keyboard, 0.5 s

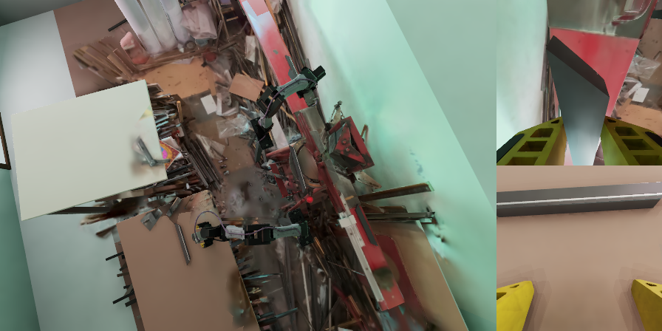R -290 1454 -165, -72 66 -23, -31 0 95, 87. L 326 1261 670, 14 97 21, -86 22 -46, 27. Camera 1397, 0 98 18, 100 0 0

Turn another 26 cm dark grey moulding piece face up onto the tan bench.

R> d20 r10 w32 i9 e2 l3 x1 L> d7 r44 s39 k3 q2 l7 x27
